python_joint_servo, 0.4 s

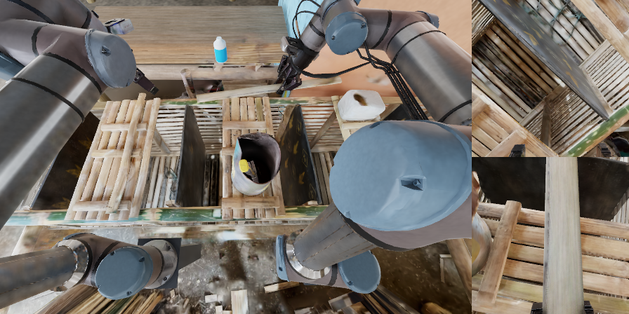R joints 83 -75 85 -93 -70 72, 593 -157 258, -7 35 -94, 98 18 -1, 34. L joints 77 -97 100 -108 -99 31, 512 280 353, 22 -22 -95, 71 71 0, 61. Camera 72 19 774, 41 -1 -91, -2 -100 1
right.servo_j([1.441, -1.304, 1.479, -1.629, -1.220, 1.254])
right.gripper.move(0.034)
left.servo_j([1.340, -1.695, 1.743, -1.883, -1.729, 0.548])
left.gripper.move(0.061)

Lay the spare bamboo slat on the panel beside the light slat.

right.servo_j([1.679, -1.310, 1.476, -1.681, -1.182, 1.427])
right.gripper.move(0.000)
